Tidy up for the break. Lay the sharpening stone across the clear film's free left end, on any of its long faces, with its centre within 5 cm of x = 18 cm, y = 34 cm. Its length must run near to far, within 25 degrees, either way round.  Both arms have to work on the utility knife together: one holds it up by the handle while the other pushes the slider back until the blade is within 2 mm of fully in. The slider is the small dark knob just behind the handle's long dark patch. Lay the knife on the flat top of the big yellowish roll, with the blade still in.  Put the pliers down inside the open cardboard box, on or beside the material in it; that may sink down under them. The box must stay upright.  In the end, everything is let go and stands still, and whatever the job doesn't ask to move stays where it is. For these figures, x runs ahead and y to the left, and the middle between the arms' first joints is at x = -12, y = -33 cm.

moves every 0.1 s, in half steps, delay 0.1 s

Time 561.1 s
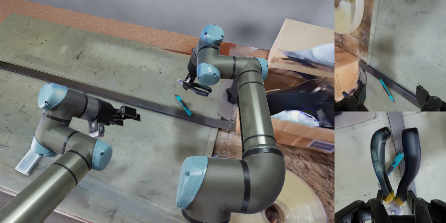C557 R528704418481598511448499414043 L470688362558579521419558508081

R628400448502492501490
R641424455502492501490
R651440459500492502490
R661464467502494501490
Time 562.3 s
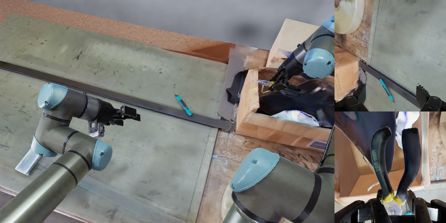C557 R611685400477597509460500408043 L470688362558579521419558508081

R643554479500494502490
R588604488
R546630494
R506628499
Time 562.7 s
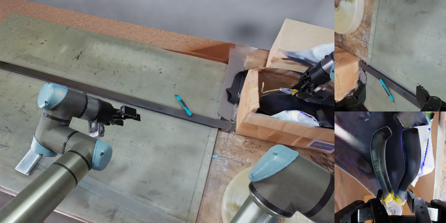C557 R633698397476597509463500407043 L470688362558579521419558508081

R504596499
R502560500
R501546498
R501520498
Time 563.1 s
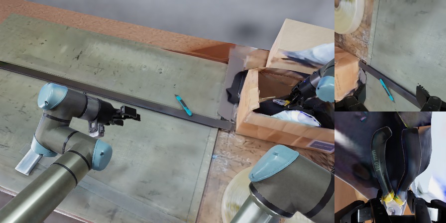C557 R634715397476597509463500407043 L470688362558579521419558508081

R501510498
hold
hold
hold
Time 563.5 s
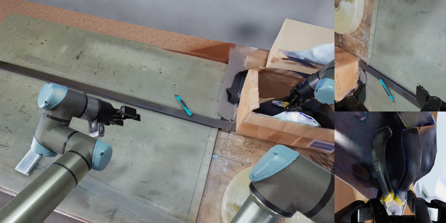C557 R634717397476597509463500407043 L470688362558579521419558508081

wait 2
R500502500
R500504500
R500504500
R500506500
R500506500
R500506500
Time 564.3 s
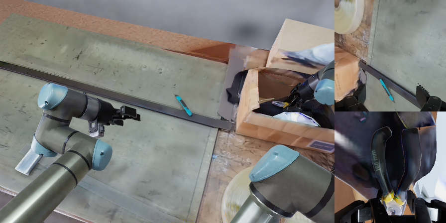C557 R634718397476597509463500407043 L470688362558579521419558508081

R500504500
R500506500
R500506500
R500508500
R500506500
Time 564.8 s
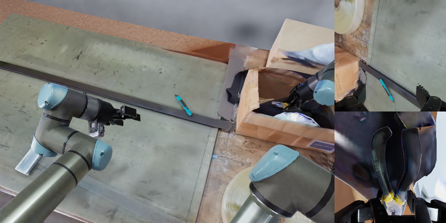C557 R634719397476597509463500407043 L470688362558579521419558508081

R500508500
R500506500
R500508500
R500500500
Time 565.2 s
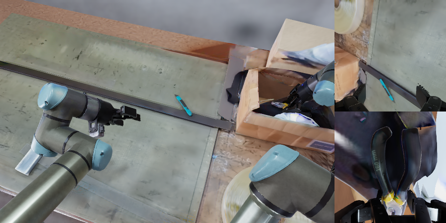C557 R634719397476597509463500407043 L470688362558579521419558508081

hold
hold
hold
hold
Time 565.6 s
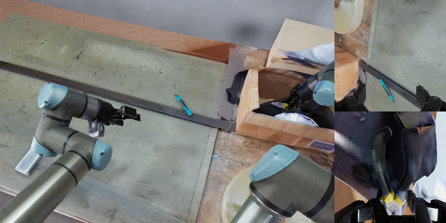C557 R634719397476597509463500407043 L470688362558579521419558508081

R500500500500500500515
R500500500500500500515
R500500500500500500515
R500500500500500500511
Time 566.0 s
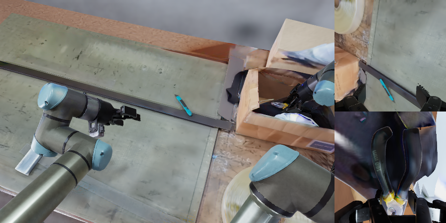C557 R634719397476597509463500407047 L470688362558579521419558508081

hold
hold
hold
hold
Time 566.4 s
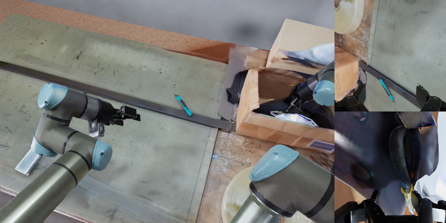C557 R634719397476597509463500407058 L470688362558579521419558508081

hold
hold
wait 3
R500486498
R500472498
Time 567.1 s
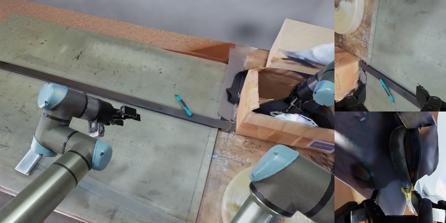C557 R634719397476597509463500407058 L470688362558579521419558508081

R501430494
R503398493
R490362492501502498500
R476350493500504498500
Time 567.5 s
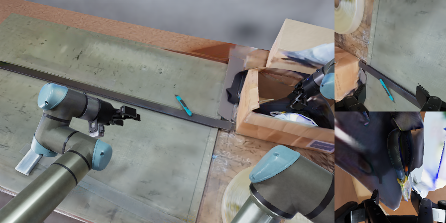C557 R634710396476597509463499407058 L470688362558579521419558508081

R420380502497514497500
R378422512497522495500
R341472521494530493500
R339488523494530493500
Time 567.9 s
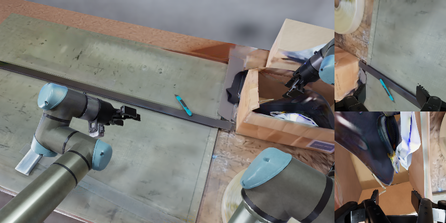C557 R619689396479597509454499411058 L470688362558579521419558508081

R336502526494530493500
R335502524494530493500
R336502526494530493500
R336506526494530493500
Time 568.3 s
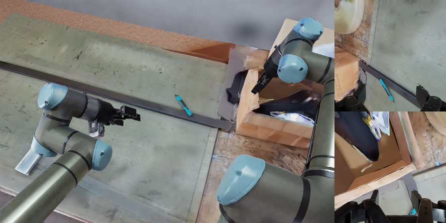C557 R593689400485598509440498420058 L470688362558579521419558508081

R339520533494528493500
R345532538494528493500
R355556548494526493500
R363572554497526495500
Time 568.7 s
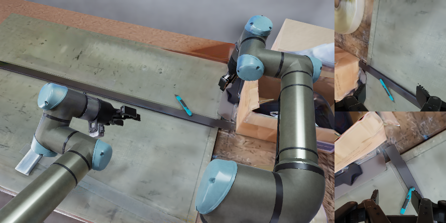C557 R561693407491599507425498434058 L470688362558579521419558508081

R377592561497524495500
R386600565497522495500
R393608568495520495500
R393606568495520497500
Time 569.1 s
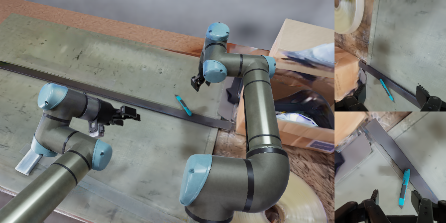C557 R539709418496600505416499446058 L470688362558579521419558508081

R402610564495518497500
R411612558497516497500
R443610536499510496500
R468606520500506498500
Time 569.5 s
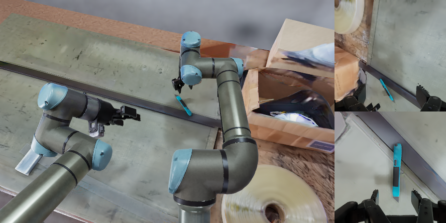C557 R524727428498600503411499455058 L470688362558579521419558508081

R491582504
R495560503
R498526499
R498512500
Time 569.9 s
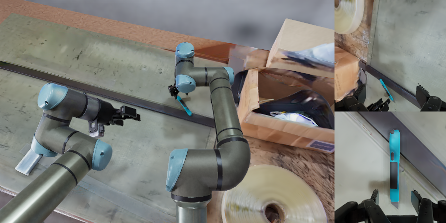C557 R520742431499600503410500457058 L470688362558579521419558508081

hold
hold
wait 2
R498512500500500500481
R498524500500500500481
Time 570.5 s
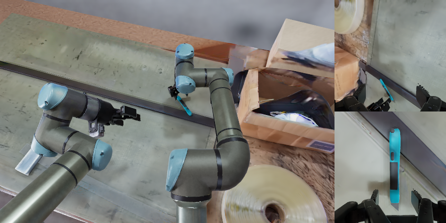C557 R520744431499600503410500457058 L470688362558579521419558508081

R498536500500500500482
R500540500
R500536500
R500530500
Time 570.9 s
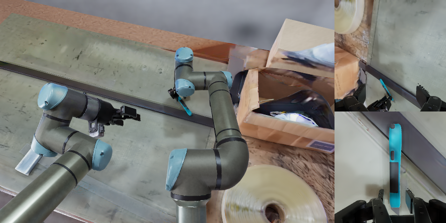C557 R520750431499600503410500457039 L470688362558579521419558508081

R500518500
R500510500
hold
hold
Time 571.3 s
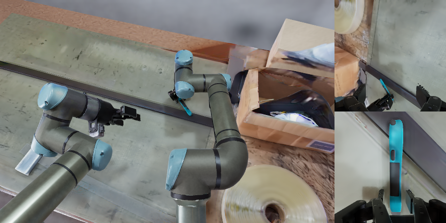C557 R520753431499600503410500457039 L470688362558579521419558508081

hold
R500500498500500500461
R500500498500500500461
R500500500500500500462
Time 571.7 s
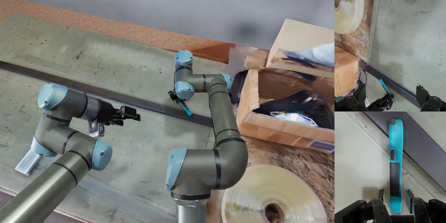C557 R520753431499600503410500457031 L470688362558579521419558508081

R500494502500500500477
R500494502500500500481
R500500498500500500481
R500502500500500500481
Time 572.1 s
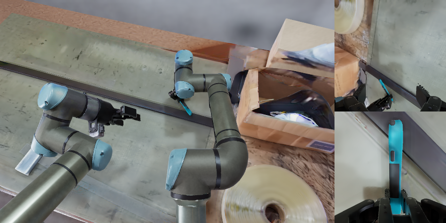C557 R520752431499600503410500457020 L470688362558579521419558508081

hold
R500496502
hold
hold
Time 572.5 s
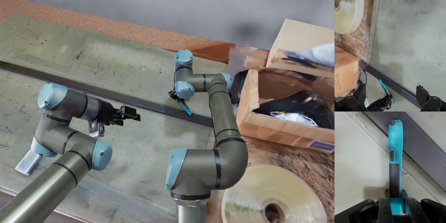C557 R520752431499600503410500457020 L470688362558579521419558508081

hold
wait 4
R500488498 L500500500500500500460
R499478496 L500500500500500500460
R502446489 L500500500500500500460
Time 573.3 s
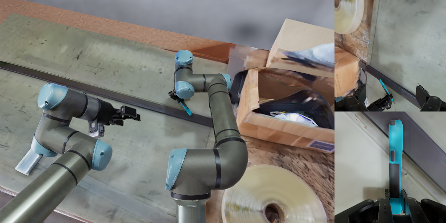C557 R520753431499600503410500457020 L470688362558579521419558508081

R502420483 L500500500500500500464
R501400451496510519490 L513502501500498498479
R498398422492522535490 L525506502500496498488
R497406388488534554490 L560514509499490496500
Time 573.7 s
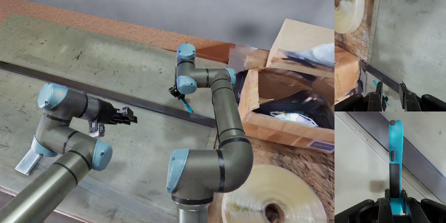C557 R520739425493600501409494460020 L471688362559578521419559507029

R494414378487538558490 L583522514497488495500
R495422372486542563490 L620530521494482491500
R494418376485542561490 L637536524494480491500
R496432392487536552490 L648538525494478491500
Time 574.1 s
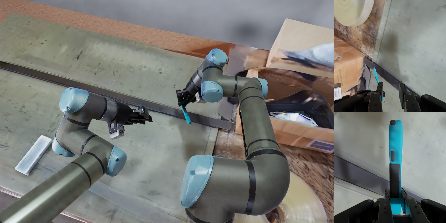C557 R519724403457590498411457485020 L487692365560576525421562499028

R495440409490530545490 L643538524496480491500
R499460441493520530490 L615544525496486493500
R499470459495514522490 L588552525499492496500
R500486484498504509490 L550546519
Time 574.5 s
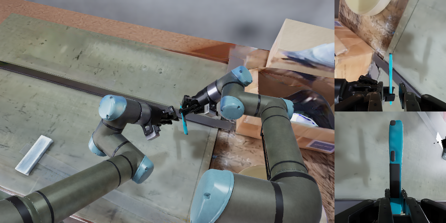C557 R518715389436577502423436502020 L509698369560574529425565489028

R500492492 L536534514
L516516507
L509506502
hold
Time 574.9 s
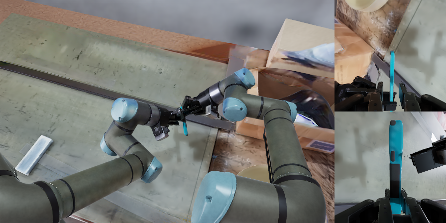C557 R518714387433574503426433504020 L516705372560574530425566488028

hold
L505506505
L510516508499500502500
L520528514
L526534515
L528534514
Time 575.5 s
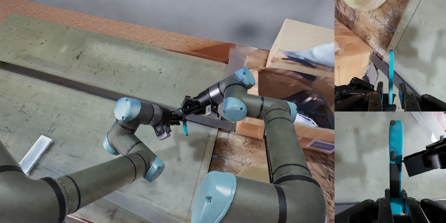C557 R518713387433574503426433504020 L518708374559575529425565487028

L525532511
L514518507
L507508503
hold
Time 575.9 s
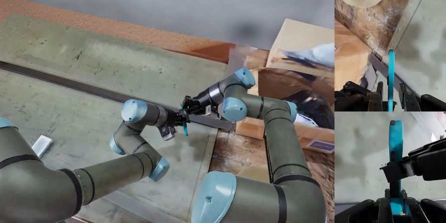C557 R518713387433574503426433504020 L522713376559575529425565487028

hold
L502500500500500502481
L502500500500500502481
L502498500500500500481
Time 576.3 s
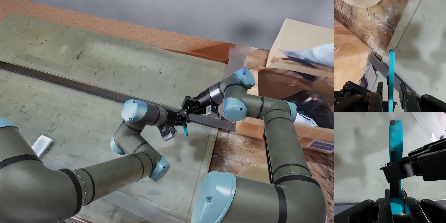C557 R518713387433574503426433504020 L522713376559575529424564487021

hold
hold
hold
hold
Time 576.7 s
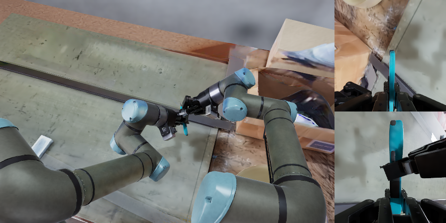C557 R518713387433574503426433504020 L522713376559575529425564487010

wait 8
L499500496
L500500492
L500498484
L503498477
L504498472
L504498474
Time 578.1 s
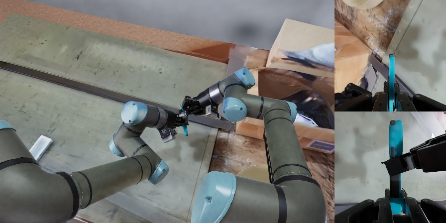C557 R518714386433574503426433504020 L522713373559575530425564487010

L505500476
L504500481
L503500485
L503500487
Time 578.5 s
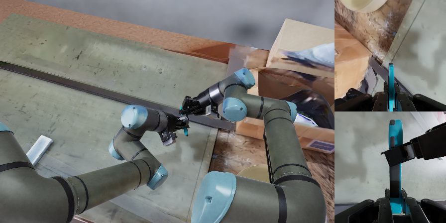C557 R518714386433574502426433504020 L522712370559575530425565487010

L502500491
L503502493
L503502493
L503502493
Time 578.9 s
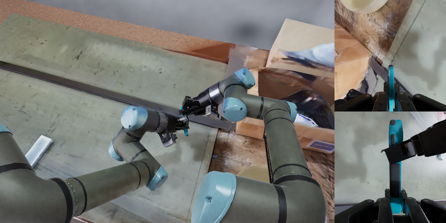C557 R518714386433574502426433504020 L522712369559575530425565487010

L503502493
L503502495
L503502495
L503502495
L494490493500502500521
L484480493500502500521
R499498504 L461450480500502500521
L441430475498500500509
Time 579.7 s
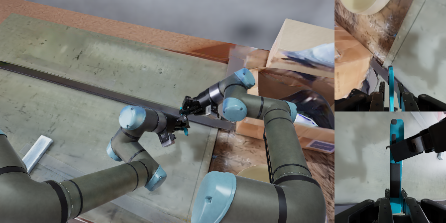C557 R518714386433574503426433504020 L520709368559575530425565488027

L428410463
L426408464
R510500491501504498490 L428412463
R520502481501506494490 L430414465
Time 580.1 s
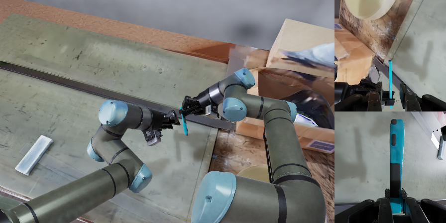C557 R518714387433574503426433504020 L508694362559575530425565487031

R549506454501514485490 L447436473
R570508439501520477490 L463454482
R599512411503528469490 L484482493
R610514400502532465490 L493492497
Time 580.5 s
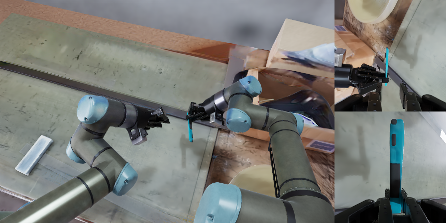C557 R525715380439579508421439509020 L500683358559575529425565487031

R620516390502534463490
R623516391502534463490
R622516390502534463490
R622516390504534462490
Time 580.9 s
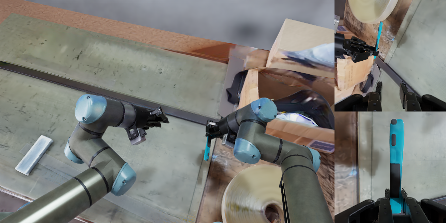C557 R545718362462590519413458526020 L499682358559575530425565487031

R622516390504536462490
R622516390503534460490
R622516388501536461490
R622516388502534463490
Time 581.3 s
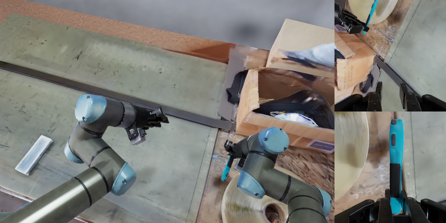C557 R570721339493596527413481546019 L499682358559575529425565487031

R615530393502534465490
R608544401503530467490
R568572437501520479490
R532588470500508490490
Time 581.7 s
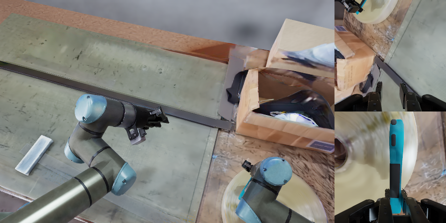C557 R588726323517595527421497561019 L499682358559575529425565487031

R503578495
R499552496
R500528498
R500522498
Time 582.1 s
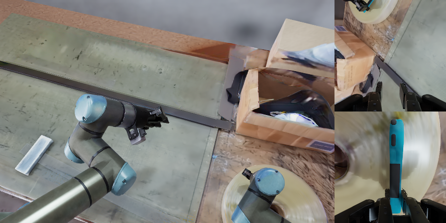C557 R592739319522594526423500564019 L499682358559575529425565487031

R500512498
R500506498
hold
hold
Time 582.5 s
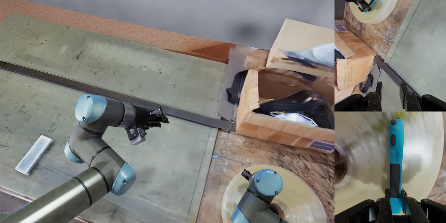C557 R592741319522594526423500564019 L499682358559575529425565487031

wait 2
R500502498500500500525
R500500498500500500525
R500500500500500500525
R500500500500500500516
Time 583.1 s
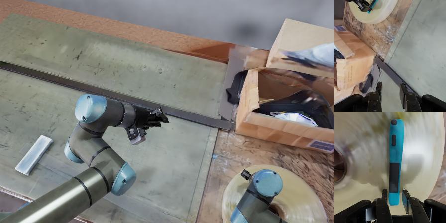C557 R592742319522594526423500564034 L499682358559575529425565487031

R500486502
R500474500
R502438501
R500414500
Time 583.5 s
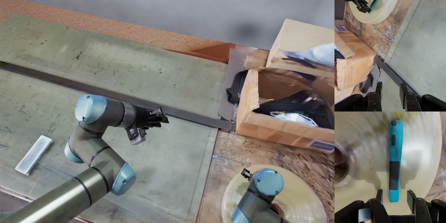C557 R592739319522594526423500564044 L499682358559575529425565487031

R502394501
R500396500
R500420502
R500444502
